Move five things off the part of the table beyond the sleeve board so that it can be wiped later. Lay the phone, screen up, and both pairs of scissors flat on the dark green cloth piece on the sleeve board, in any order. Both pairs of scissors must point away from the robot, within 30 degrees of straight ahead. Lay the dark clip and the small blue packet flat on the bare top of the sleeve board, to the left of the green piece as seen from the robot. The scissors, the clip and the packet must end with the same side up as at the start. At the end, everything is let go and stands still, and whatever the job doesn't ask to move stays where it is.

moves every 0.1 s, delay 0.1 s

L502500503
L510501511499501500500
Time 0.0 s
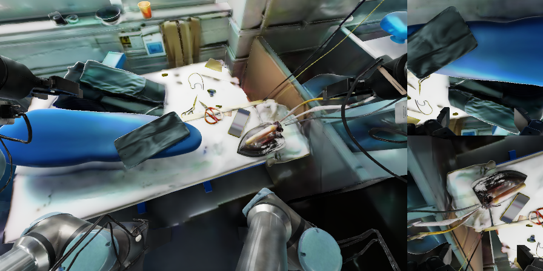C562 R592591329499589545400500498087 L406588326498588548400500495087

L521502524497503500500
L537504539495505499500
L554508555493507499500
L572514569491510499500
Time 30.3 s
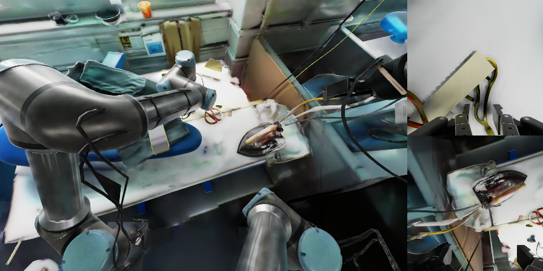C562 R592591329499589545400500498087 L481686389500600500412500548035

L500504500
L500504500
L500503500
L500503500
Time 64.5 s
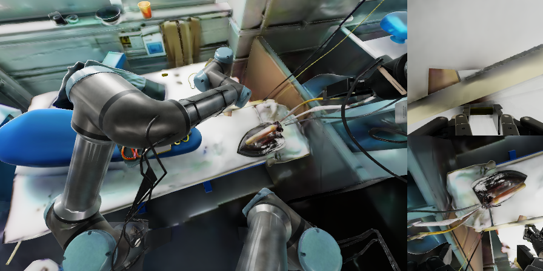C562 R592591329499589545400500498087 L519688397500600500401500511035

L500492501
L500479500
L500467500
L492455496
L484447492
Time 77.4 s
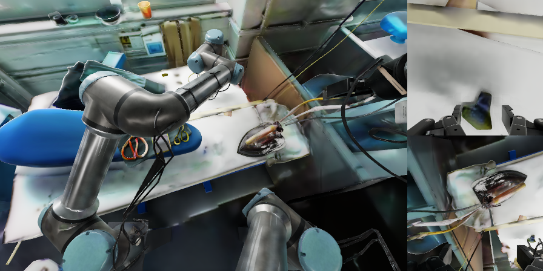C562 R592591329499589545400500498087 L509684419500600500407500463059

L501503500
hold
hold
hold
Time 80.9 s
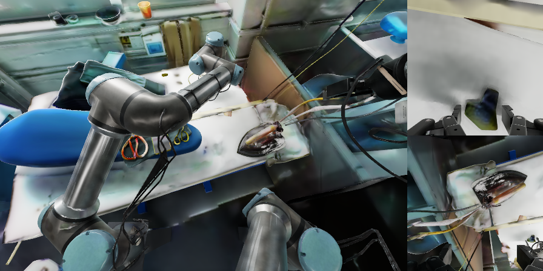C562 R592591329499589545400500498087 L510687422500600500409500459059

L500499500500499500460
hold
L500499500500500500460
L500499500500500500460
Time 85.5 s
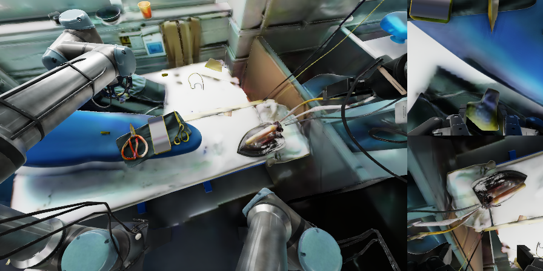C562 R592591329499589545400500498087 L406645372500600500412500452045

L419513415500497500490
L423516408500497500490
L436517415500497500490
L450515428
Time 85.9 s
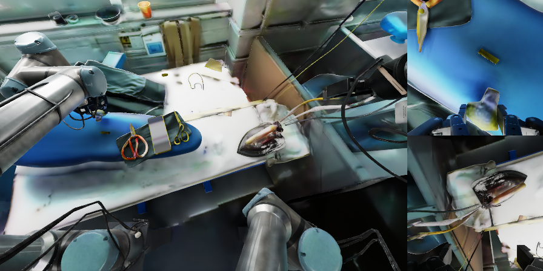C562 R592591329499589545400500498087 L385648350500600500413500450045

L466511449
L480507469
L490504484
L495502493
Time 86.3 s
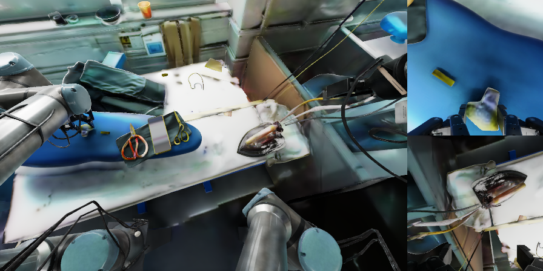C562 R592591329499589545400500498087 L376651336500600500414500449045

L498501498
hold
L502499503
L502499503
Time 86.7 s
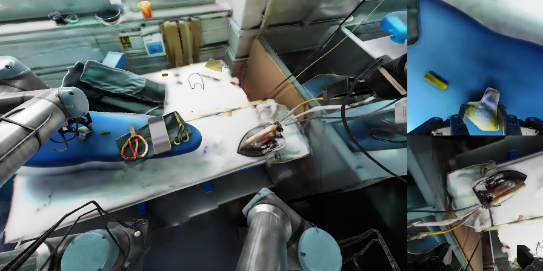C562 R592591329499589545400500498087 L374652334500600500414500449045

L502499503
L502499503
L501499502
hold
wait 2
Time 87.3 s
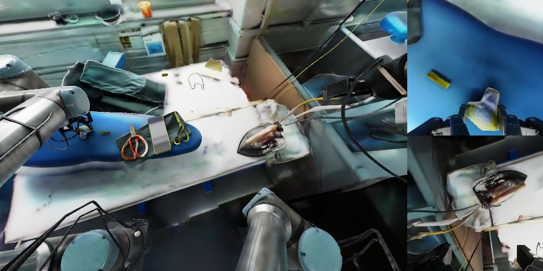C562 R592591329499589545400500498087 L375652335500600500414500449045

hold
L500502499
L500502499
L500503499
L500504499
L500505500
L500505500
L500504500
L500504500
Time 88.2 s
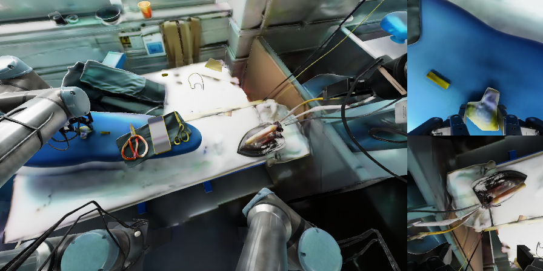C562 R592591329499589545400500498087 L375652335500600500414500449045

L500504500
L500504499
L500504499
L500504499
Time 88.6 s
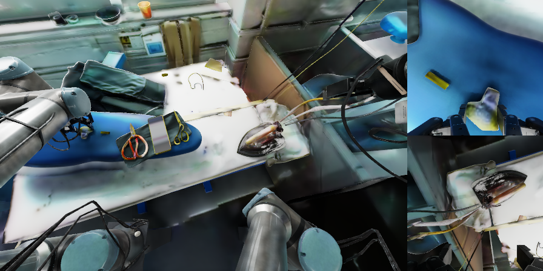C562 R592591329499589545400500498087 L375653335500600500414500449045

L500504500
L500504500
L500504500
L500504500
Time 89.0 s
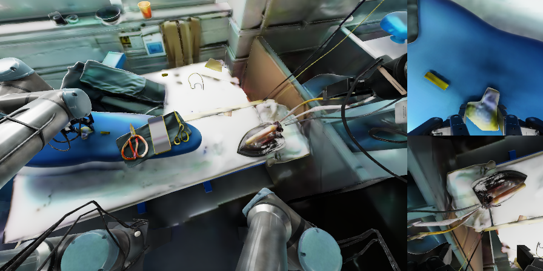C562 R592591329499589545400500498087 L375654335500600500414500449045

L500504499
L500504499
L500500500
hold
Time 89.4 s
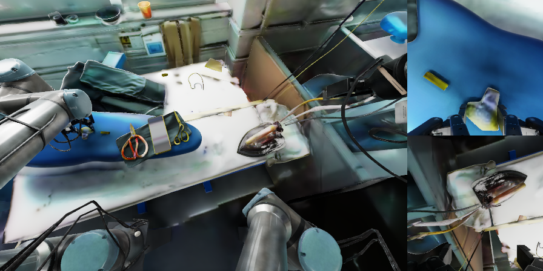C562 R592591329499589545400500498087 L375654335500600500414500449045

hold
hold
L500499500500500500516
L500499500500500500516
L500498500500500500516
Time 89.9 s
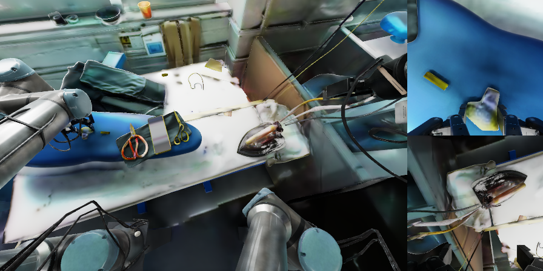C562 R592591329499589545400500498087 L375654335500600500414500449045

L500498500500500500516
L500493500500500500513
L500488500
L500475500
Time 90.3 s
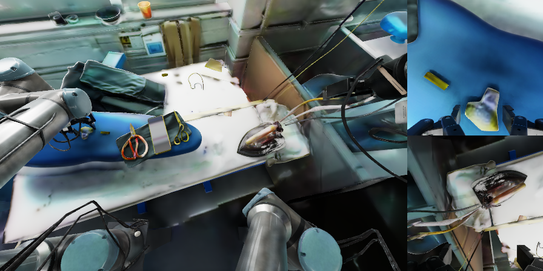C562 R592591329499589545400500498087 L375654335500600500414499449061

L500463500
L497453500
L494445500
L488441500
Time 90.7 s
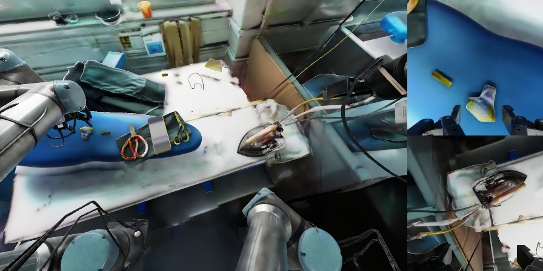C562 R592591329499589545400500498087 L375646335500600499414499449061

L483439500
L482444499
L483450499
L486461499
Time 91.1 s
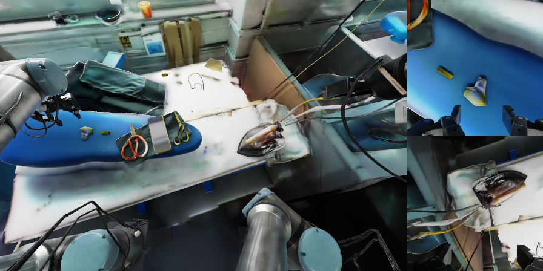C562 R592591329499589545400500498087 L372632335500600499414499449061

L489469499
L492480500
L495488500
L497493500
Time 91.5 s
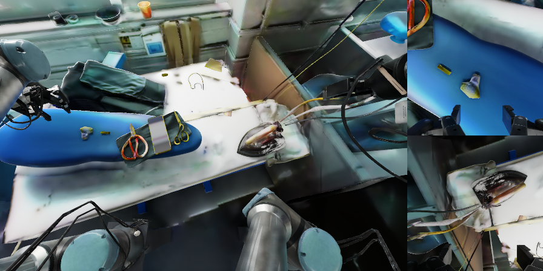C562 R592591329499589545400500498087 L369624335500600499414499449061

L498497500
L499498500
hold
hold
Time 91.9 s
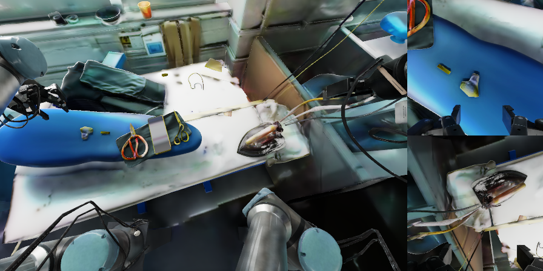C562 R592591329499589545400500498087 L368623335500600500414500449061

hold
hold
hold
hold
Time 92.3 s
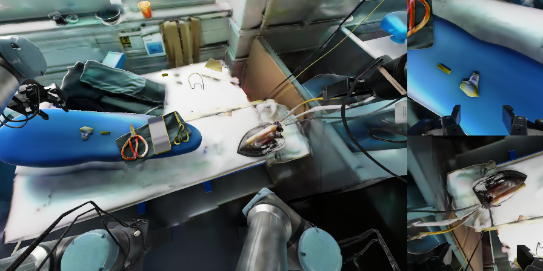C562 R592591329499589545400500498087 L368623335500600500414500449061

hold
hold
hold
hold
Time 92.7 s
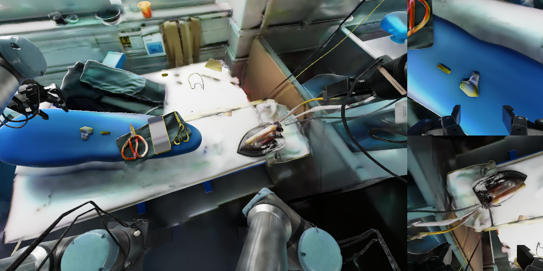C562 R592591329499589545400500498087 L368623335500600500414500449061

hold
hold
hold
hold
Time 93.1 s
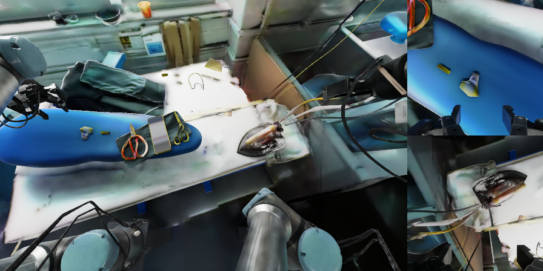C562 R592591329499589545400500498087 L368623335500600500414500449061

done
